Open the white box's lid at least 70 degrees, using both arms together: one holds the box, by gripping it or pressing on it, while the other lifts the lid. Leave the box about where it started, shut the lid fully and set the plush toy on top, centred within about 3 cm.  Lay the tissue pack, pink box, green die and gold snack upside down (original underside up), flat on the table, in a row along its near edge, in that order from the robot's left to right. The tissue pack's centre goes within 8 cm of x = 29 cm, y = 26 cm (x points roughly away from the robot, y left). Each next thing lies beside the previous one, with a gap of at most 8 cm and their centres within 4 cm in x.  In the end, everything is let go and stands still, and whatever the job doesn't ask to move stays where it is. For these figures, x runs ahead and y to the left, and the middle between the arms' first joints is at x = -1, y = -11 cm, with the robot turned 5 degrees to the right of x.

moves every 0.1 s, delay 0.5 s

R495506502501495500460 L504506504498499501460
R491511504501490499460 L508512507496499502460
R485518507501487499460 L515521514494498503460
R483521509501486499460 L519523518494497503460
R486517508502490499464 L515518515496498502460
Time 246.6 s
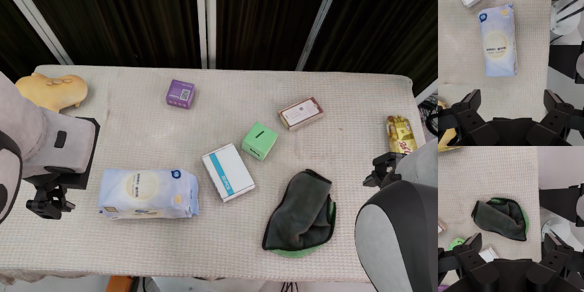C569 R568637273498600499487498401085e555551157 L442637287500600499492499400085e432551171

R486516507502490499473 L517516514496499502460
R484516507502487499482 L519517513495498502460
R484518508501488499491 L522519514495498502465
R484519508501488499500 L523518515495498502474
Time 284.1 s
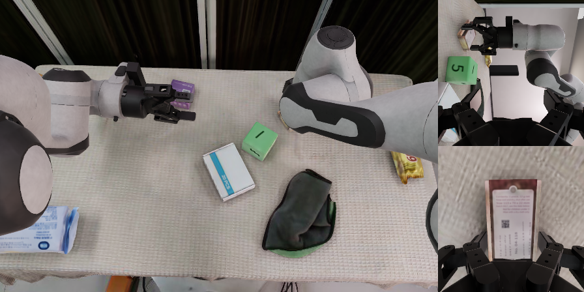C569 R559707353500600500545500411068e581580257 L492667338599500488500400500085e433575270

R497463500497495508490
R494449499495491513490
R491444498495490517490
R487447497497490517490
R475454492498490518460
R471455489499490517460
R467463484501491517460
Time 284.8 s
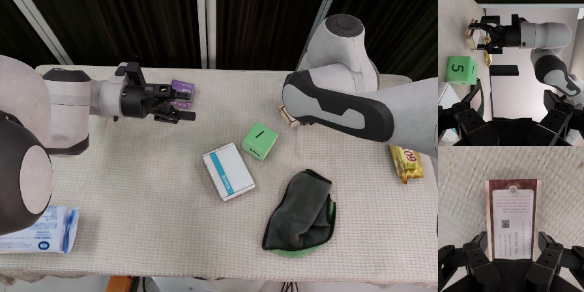C569 R558695354490599496552502414068e584577254 L492667338599500488500400500085e433575270

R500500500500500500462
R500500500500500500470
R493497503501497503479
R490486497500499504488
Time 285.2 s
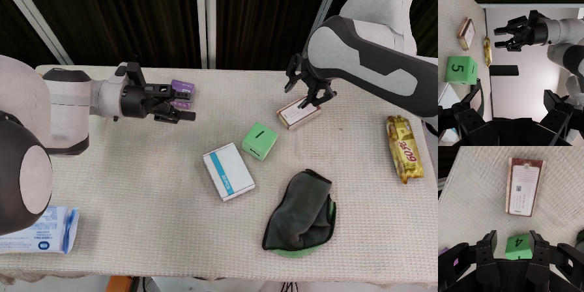C569 R550675352467594490562514423038e589573248 L492667338599500488500400500085e433575270

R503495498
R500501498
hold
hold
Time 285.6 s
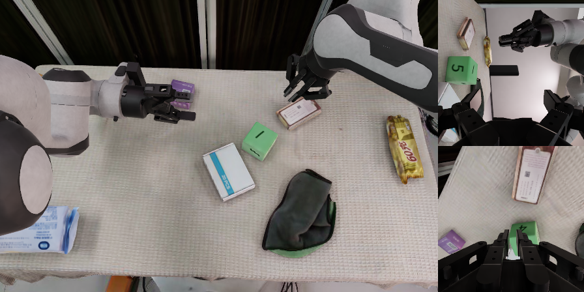C569 R545672351461591490564519425003e589572247 L492667338599500488500400500085e433575270

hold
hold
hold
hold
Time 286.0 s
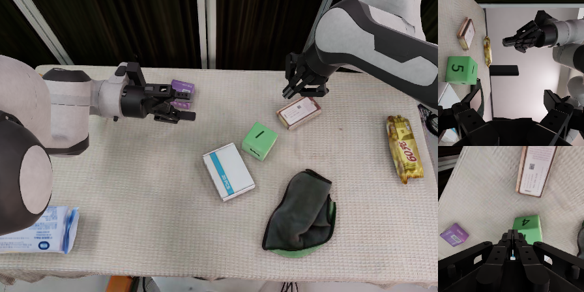C569 R546671351461592489563518425001e590572246 L492667338599500488500400500085e433575270

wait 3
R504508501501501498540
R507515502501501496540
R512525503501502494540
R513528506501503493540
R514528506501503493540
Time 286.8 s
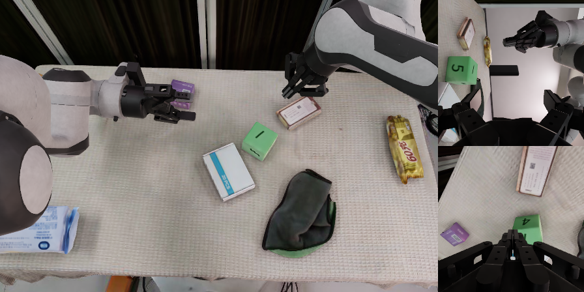C569 R546671351461592489563518425001e589571246 L492667338599500488500400500085e433575270

R513526505501503493540
R512522505502503493540
R511521504502503492539
R508519503501503492531
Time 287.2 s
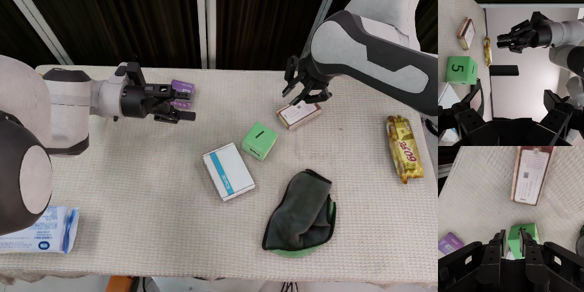C569 R550678351466594491562515423025e589572247 L492667338599500488500400500085e433575270

R506518504501503492522
R504515504501503493514
R505514502501503493506
R503508501501502496500
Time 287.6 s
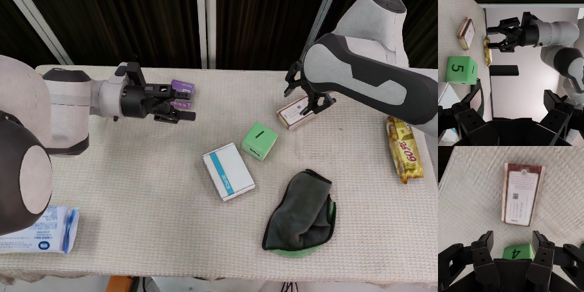C569 R556689353477597495560510420062e587575250 L492667338599500488500400500085e433575270

R502507502501502495500
R502507502501502494500
R501507501501501495500
R500506501501502496500
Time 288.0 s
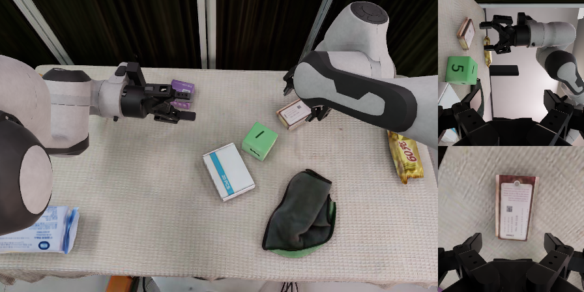C569 R558695353486599497557505418084e584575252 L492667338599500488500400500085e433575270

R504506501501502494500
R503507501501502494500
R498506501501502496500
R501505501501501496500
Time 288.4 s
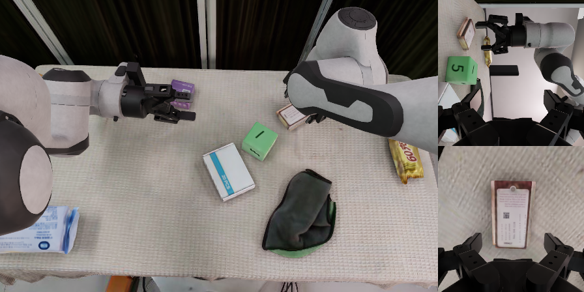C569 R558698354492600498555503417084e582576254 L492667338599500488500400500085e433575270

R503503501
hold
hold
hold
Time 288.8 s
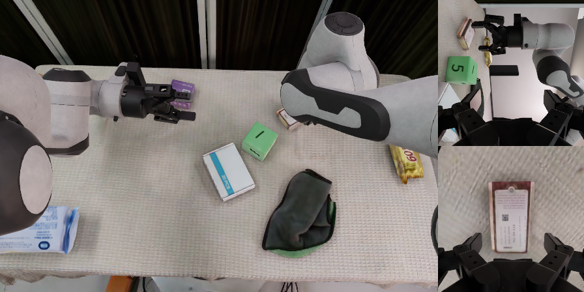C569 R558700354498600499553500415084e580576254 L492667338599500488500400500085e433575270

hold
hold
hold
hold
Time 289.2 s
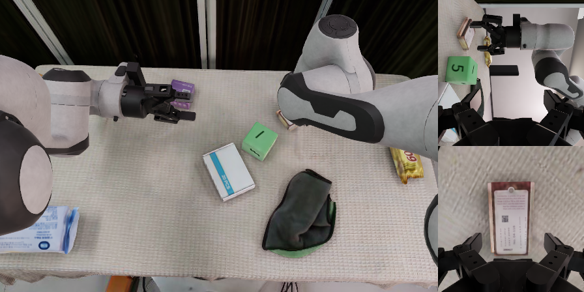C569 R559701354500600500552500415084e578576255 L492667338599500488500400500085e433575270

hold
hold
hold
R500504501
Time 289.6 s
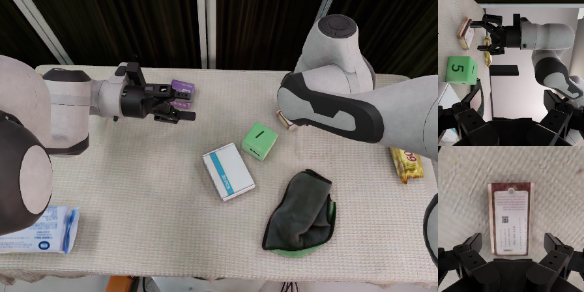C569 R559701354501600500552499415084e578576255 L492667338599500488500400500085e433575270

R499507501
R499510502
R499510503
R500509502
R500508501
R500505500
R500504501
R500505501
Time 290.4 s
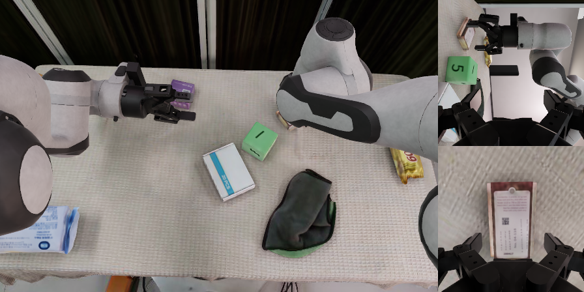C569 R559704354501600499552499415084e578578257 L492667338599500488500400500085e433575270

R500505501
R500505500
R500504501
R500503501500500500460
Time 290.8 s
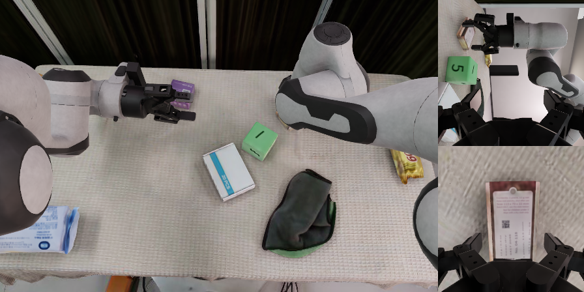C569 R559707354501600499552499415084e578580258 L492667338599500488500400500085e433575270

R500502501500500500460
R500500500500500500460
R500499500500500500460
R500500499500500500460
